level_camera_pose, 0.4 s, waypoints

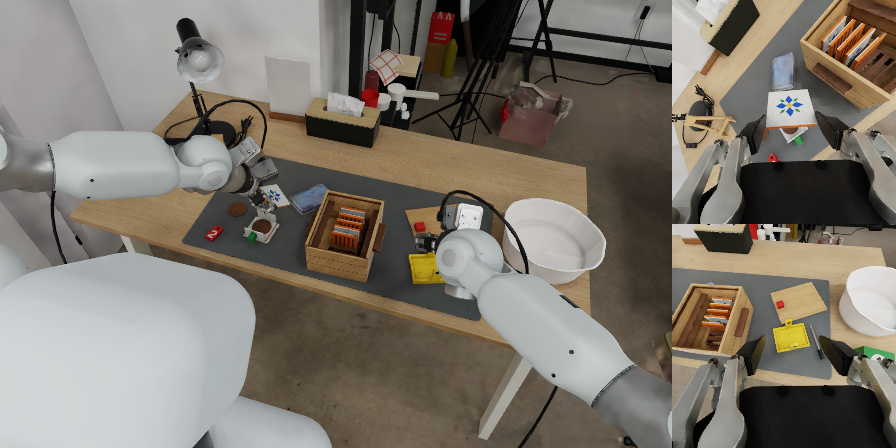R 231 774 620, 11 74 66, 99 1 -17, 75. L -166 802 785, 22 84 50, 55 32 -77, 66. Camera 968, 0 75 66, 100 0 0
R558693405511574566599501483075 L458700446522584550555532423066

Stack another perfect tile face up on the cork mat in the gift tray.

R558693405510574566599501483075 L448718447527573563589507454025
